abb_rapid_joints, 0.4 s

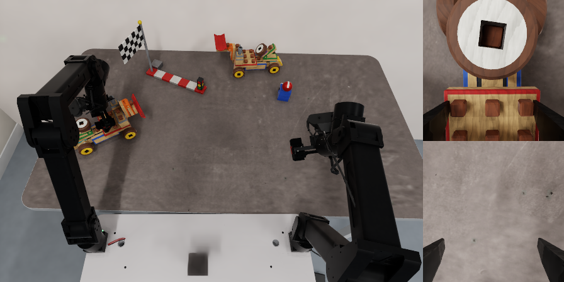R joints -12 59 54 -61 -9 -19, 233 -334 173, 42 6 -91, 14 -99 0, 87. L joints 1 122 102 -72 -10 -117, 396 347 80, -7 17 -98, 88 47 2, 77. Camera -142 -32 836, 52 -1 -86, 0 -100 1
T_ROB_R: MoveAbsJ [-12.3,59.0,54.4,-60.6,-8.7,-19.0], vmax, fine, tool0;
T_ROB_R: g_MoveTo 87.3;
T_ROB_L: MoveAbsJ [1.3,121.7,101.8,-72.4,-10.3,-116.5], vmax, fine, tool0;
T_ROB_L: g_MoveTo 77.0;

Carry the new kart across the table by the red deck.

T_ROB_R: g_MoveTo 87.8;
T_ROB_L: MoveAbsJ [1.3,122.1,100.7,-72.7,-12.8,-116.7], vmax, fine, tool0;
T_ROB_L: g_MoveTo 35.8;
